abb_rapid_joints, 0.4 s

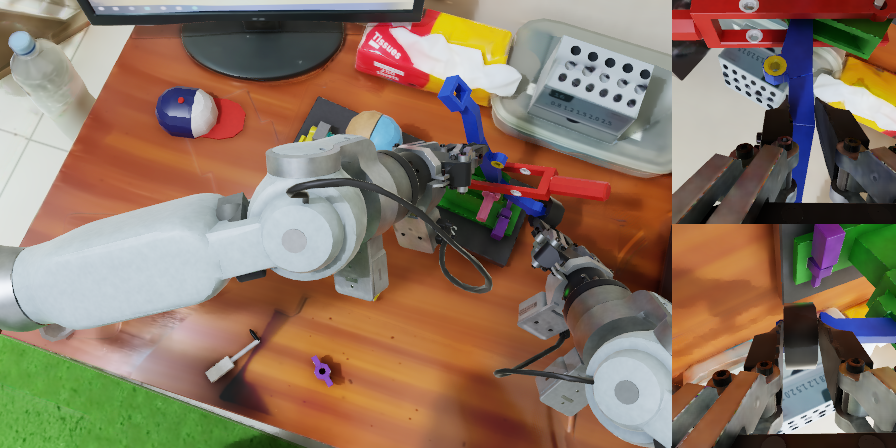R joints 31 34 -92 111 -51 -12 -33, 551 -166 85, 67 23 -71, 8 92 38, 20. L joints 12 -60 28 -107 70 -14 58, 577 -50 183, 67 -43 -60, 9 85 -52, 16. Camera 240 4 842, 29 10 -95, 32 -95 0
T_ROB_R: MoveAbsJ [30.7,34.3,-92.1,111.0,-50.9,-11.9,-32.9], vmax, fine, tool0;
T_ROB_R: g_MoveTo 19.9;
T_ROB_L: MoveAbsJ [11.8,-60.4,28.2,-106.8,69.8,-14.0,58.0], vmax, fine, tool0;
T_ROB_L: g_MoveTo 15.5;

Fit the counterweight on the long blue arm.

T_ROB_R: MoveAbsJ [30.9,35.4,-91.4,111.0,-49.5,-12.1,-34.4], vmax, fine, tool0;
T_ROB_R: g_MoveTo 0.0;
T_ROB_L: g_MoveTo 0.0;
